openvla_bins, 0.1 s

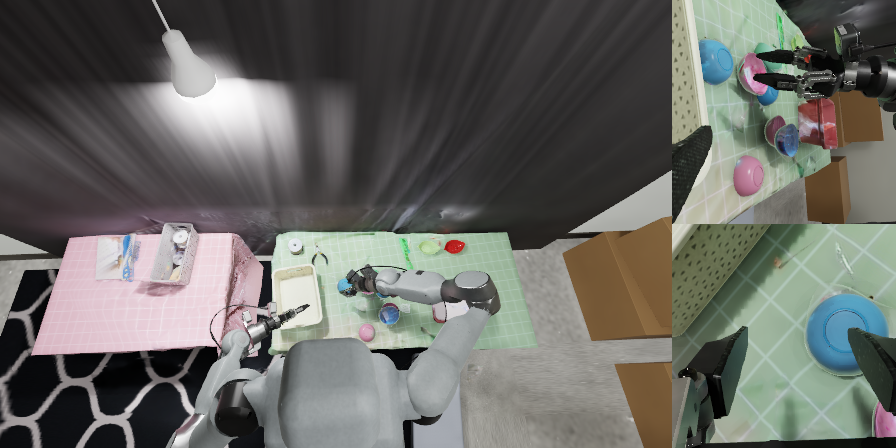R 40 288 1461, -51 25 83, 58 -61 54, 63. L -123 338 1309, 81 -28 51, 39 -39 -84, 100. Camera 1560, -1 -41 -91

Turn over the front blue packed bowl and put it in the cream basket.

130 129 134 127 142 121 198 128 128 128 128 128 128 255
